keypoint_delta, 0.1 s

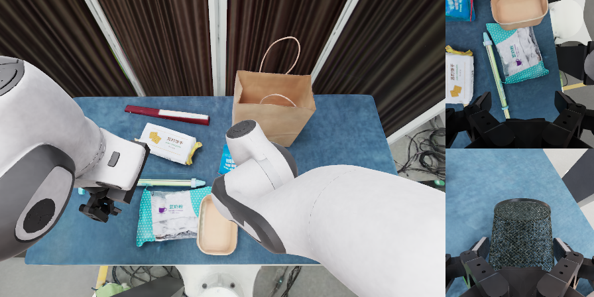R 147 733 124, 33 87 -37, -49 -17 -86, 84. L -204 481 122, -1 100 -3, -22 -3 -98, 85. Camera 776, 0 92 40, 100 0 0

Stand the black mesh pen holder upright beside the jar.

R498498503480492466520506534 L500500500
